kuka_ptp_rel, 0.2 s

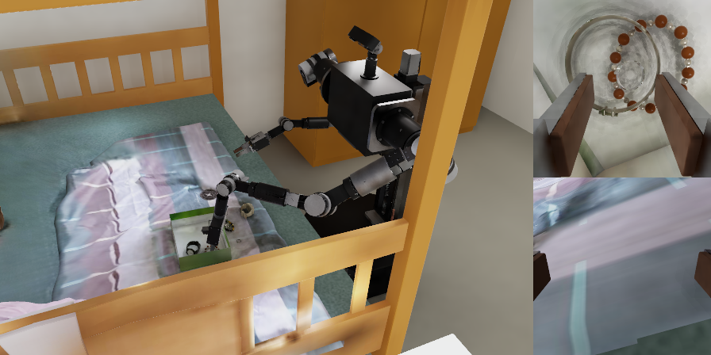R joints 67 -78 -75 -114 33 27 1, 401 -483 71, 93 -2 -37, -14 -94 -30, 74. L joints -143 -106 145 -41 -29 77 -20, 686 119 42, 18 -8 -98, -46 -89 -1, 32. Camera 959 1473 1308, -28 -78 -56, -94 34 0

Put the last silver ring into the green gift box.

L: PTP_REL {A1 -0.07, A2 0.31, A3 0.48, A4 -2.02, A5 -0.36, A6 1.49, A7 -1.07}
L: GRIP(31.7)
